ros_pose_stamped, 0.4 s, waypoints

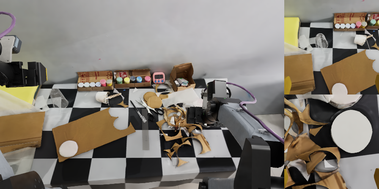R 290 -280 85, 42 -9 -90, -19 -98 1, 92. L 300 317 361, 69 -2 -72, -1 -100 1, 93. Camera -110 2 723, 66 -5 -75, -7 -100 0
right_pose: {position: {x: 0.2896, y: -0.2803, z: 0.0855}, orientation: {x: 0.971, y: -0.091, z: 0.219, w: 0.024}}
right_gripper: {position: 0.0916}
left_pose: {position: {x: 0.2996, y: 0.3168, z: 0.3609}, orientation: {x: 0.928, y: -0.004, z: 0.373, w: 0.008}}
left_gripper: {position: 0.0930}

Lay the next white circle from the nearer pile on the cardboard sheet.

right_pose: {position: {x: 0.3148, y: -0.3246, z: 0.0613}, orientation: {x: 0.965, y: -0.087, z: 0.246, w: 0.019}}
right_gripper: {position: 0.0921}
left_pose: {position: {x: 0.2996, y: 0.3168, z: 0.3609}, orientation: {x: 0.928, y: -0.004, z: 0.373, w: 0.009}}
